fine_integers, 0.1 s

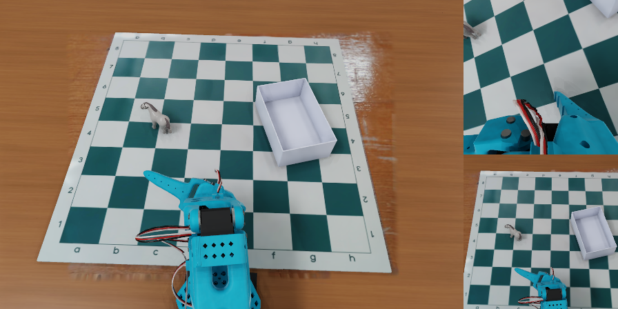R 122 27 36, 53 9 -84, -25 -93 -26, 114. Camera -82 -14 476, 54 3 -84, 7 -100 2
12237,2681,3639,-28056,4742,-7883,11380

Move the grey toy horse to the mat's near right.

12378,2764,3932,-28027,5338,-7484,7361
